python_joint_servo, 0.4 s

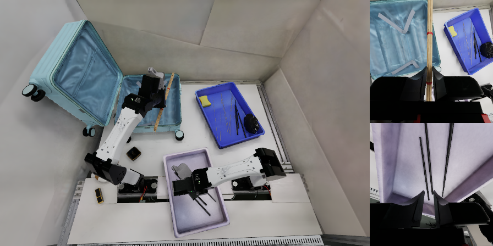R joints 98 99 73 -57 10 57, -45 8 82, 15 15 -98, 65 -76 -1, 26. L joints -25 82 94 -51 -6 -13, 348 157 306, 74 -22 -63, -20 -97 10, 14. Camera -167 58 946, 52 -1 -86, -2 -100 0
right.servo_j([1.706, 1.720, 1.276, -0.999, 0.174, 0.996])
right.gripper.move(0.026)
left.servo_j([-0.444, 1.433, 1.634, -0.886, -0.113, -0.229])
left.gripper.move(0.014)

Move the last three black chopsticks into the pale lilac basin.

right.servo_j([1.380, 1.472, 1.210, -1.172, 0.151, 0.787])
right.gripper.move(0.036)
left.gripper.move(0.000)
